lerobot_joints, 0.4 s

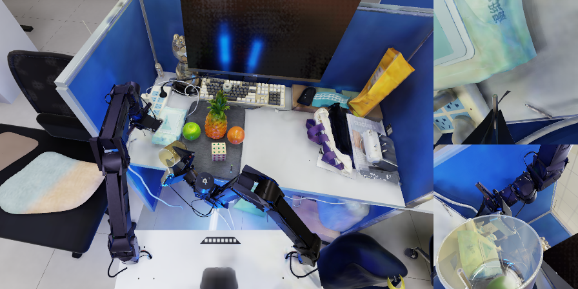R joints 61 136 67 80 16 -67, 334 181 125, 71 68 17, 23 -45 86, 76. L joints 2 137 133 -76 3 121, 506 328 72, 13 -6 -99, -88 46 -14, 5. Camera -116 19 902, 54 -1 -84, 0 -100 1
{"right_j1.pos": 60.6, "right_j2.pos": 135.7, "right_j3.pos": 67.5, "right_j4.pos": 80.3, "right_j5.pos": 16.1, "right_j6.pos": -66.6, "right_grip.pos": 87, "left_j1.pos": 2.5, "left_j2.pos": 136.9, "left_j3.pos": 133.1, "left_j4.pos": -76.1, "left_j5.pos": 3.4, "left_j6.pos": 121.2, "left_grip.pos": 5}

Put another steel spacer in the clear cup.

{"right_j1.pos": 60.6, "right_j2.pos": 135.7, "right_j3.pos": 67.5, "right_j4.pos": 80.3, "right_j5.pos": 16.1, "right_j6.pos": -66.6, "right_grip.pos": 40, "left_j1.pos": 3.1, "left_j2.pos": 120.1, "left_j3.pos": 125.1, "left_j4.pos": -82.0, "left_j5.pos": 12.9, "left_j6.pos": 93.4, "left_grip.pos": 0}
